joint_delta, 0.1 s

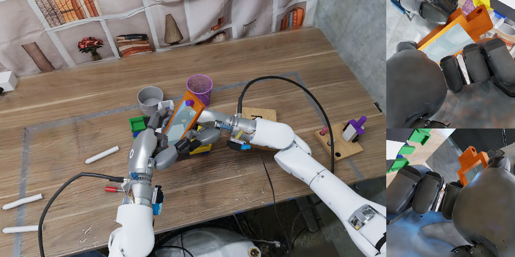R joints -48 -28 -23 -87 11 33 39, 448 28 212, -38 90 -22, -91 -41 -7, 57, tips -40 -137 230, -36 -203 231, -10 -145 131, 11 -149 125, 27 -153 115. L joints 84 13 15 -136 32 11 -2, 454 7 265, 41 -89 -22, 91 40 6, 56, tips -34 133 238, -35 201 238, -4 146 139, 19 148 135, 33 153 123. Camera 48 86 875, 53 -15 -83, -27 -96 0

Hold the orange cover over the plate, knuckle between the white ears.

R500500500499500500500457l500500500 L501499500500500500501519t500500500
